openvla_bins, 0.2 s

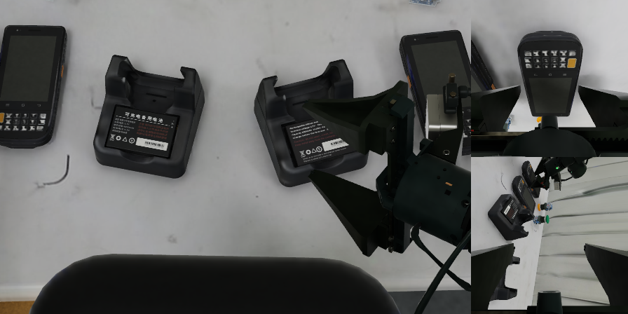R 70 -9 756, -79 -38 49, -11 -69 -71, 82. L -346 -97 1003, 1 10 99, -100 -1 2, 83. Camera 849, 0 -50 -87

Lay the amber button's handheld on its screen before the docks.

128 128 128 128 128 128 254 128 130 134 128 128 128 255
